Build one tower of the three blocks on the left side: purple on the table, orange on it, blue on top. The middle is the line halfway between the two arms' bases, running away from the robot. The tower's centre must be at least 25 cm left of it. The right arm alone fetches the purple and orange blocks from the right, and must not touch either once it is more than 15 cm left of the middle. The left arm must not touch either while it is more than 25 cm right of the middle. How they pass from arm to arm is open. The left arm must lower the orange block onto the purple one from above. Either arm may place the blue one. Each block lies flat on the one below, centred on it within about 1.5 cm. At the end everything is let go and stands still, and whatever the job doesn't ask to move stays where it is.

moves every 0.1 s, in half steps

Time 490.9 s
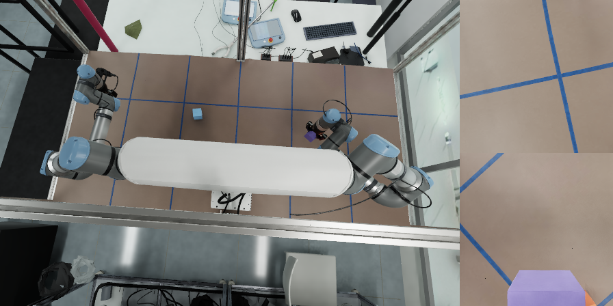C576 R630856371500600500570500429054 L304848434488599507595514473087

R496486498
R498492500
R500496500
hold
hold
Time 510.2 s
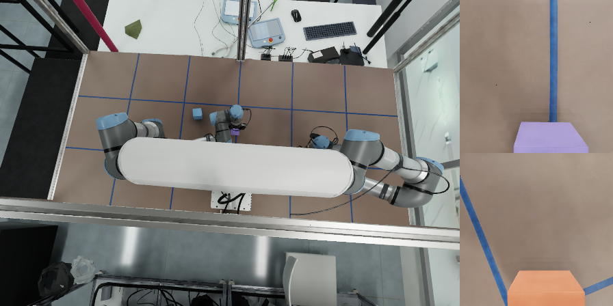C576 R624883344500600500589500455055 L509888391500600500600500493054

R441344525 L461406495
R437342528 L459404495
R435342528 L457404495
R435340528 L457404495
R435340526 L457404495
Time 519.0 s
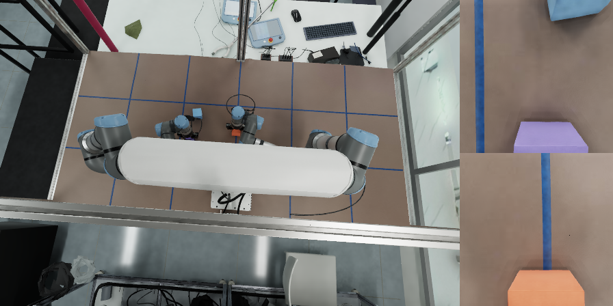C576 R512894392500600500600500492057 L431894377500600500600500493056

R502498502500500500530 L500492498500500500531
R502488502500500500515 L500478498500500500514
R502470500 L500448498
R502454500 L500422500
R502440502 L504400502
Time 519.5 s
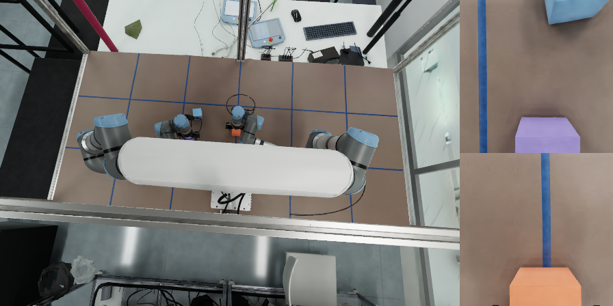C576 R512892391501600500600499492087 L431889377500600500600500492087

R502430504 L510386503
R500426504 L525378503
R498422504 L537372506
R498438502 L533402504
R498454502 L525432503
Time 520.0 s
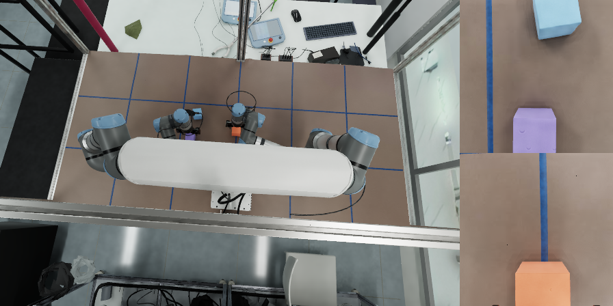C576 R512882391501600500600499492087 L435872378500600500600500493087

R498470502 L514460500
R498482502 L508480501
R498488504 L504490500
R498492504
R498494504
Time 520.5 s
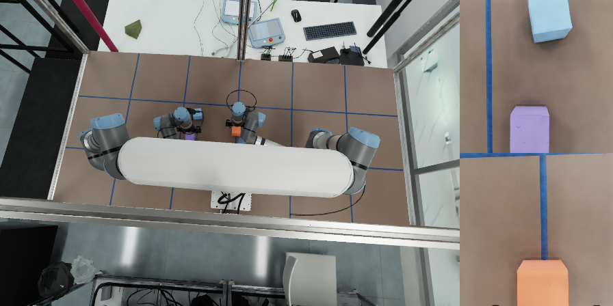C576 R512880391501600500600499492087 L436868378500600500600500492087

R498496502
L498504500
L498504500
L498504500
L498504500
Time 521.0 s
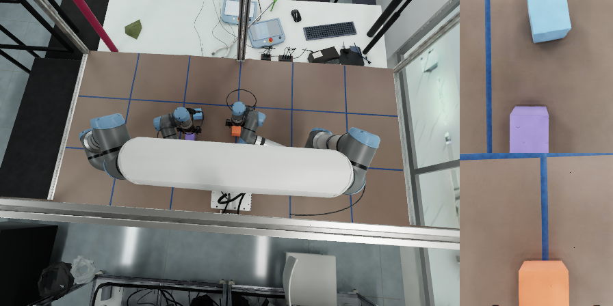C576 R512879392500600500600500492087 L436868378500600500600500492087

L498504500
hold
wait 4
R520502502
R572502510
R647498515
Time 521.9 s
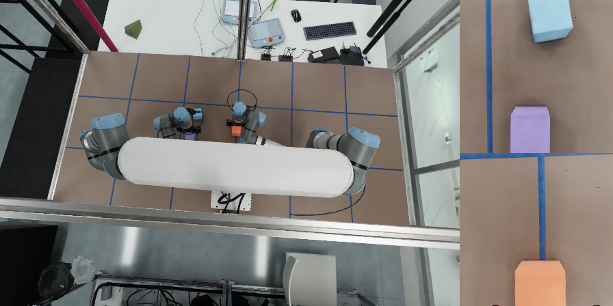C576 R515880392500600500600500492087 L436868378500600500600500492087

R728488519
R701486514
R748472505
R779452489
R728456487
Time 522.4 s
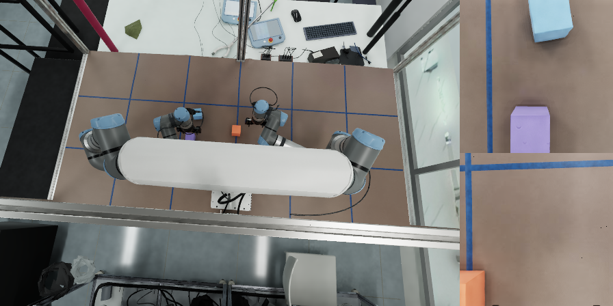C576 R544878394501600500600499492087 L436868378500600500600500492087

R746438471
R739426458
R726420449
R686428452
R627446463
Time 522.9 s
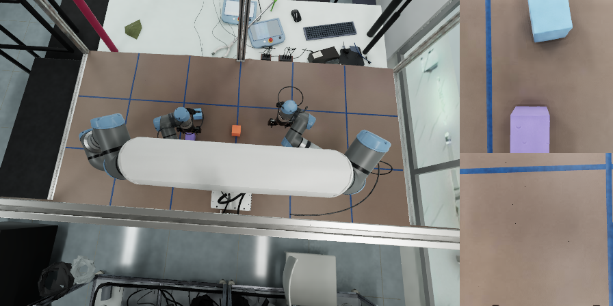C576 R580868389501600500600499492087 L436868378500600500600500492087

R576466475
R539480485
R519490494
R510494497
R504496500
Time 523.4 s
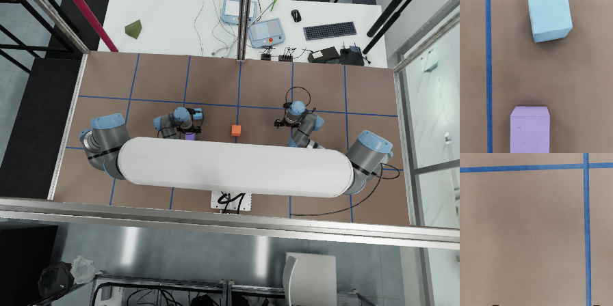C576 R589864386500600500600500492087 L436868378500600500600500492087

hold
hold
hold
L510506503
L538520514
L582540529
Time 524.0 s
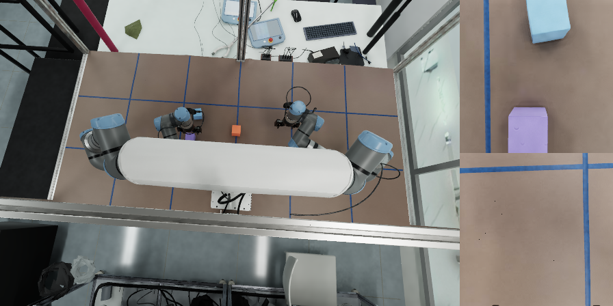C576 R589864386500600500600500492087 L437868378500600500600500492087

L634562541
L689574552
L738576554
L698558543
L722548538
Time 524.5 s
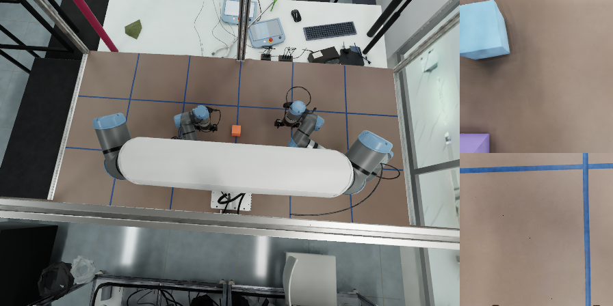C576 R589864386500600500600500492087 L461878385500600500600500492087

L737534532
L757520526
L706510518
L698498509
L674490504
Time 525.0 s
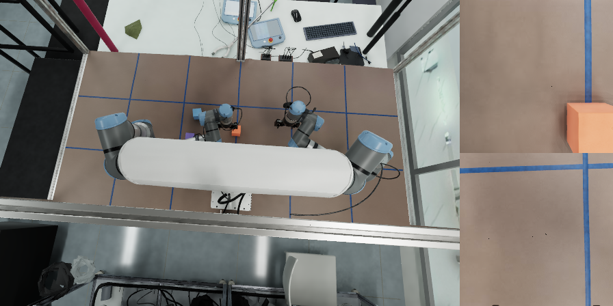C576 R589864386500600500600500492087 L494882389500600500600500492087

L641490499
L598490498
L560494499
L532498498
L514500498
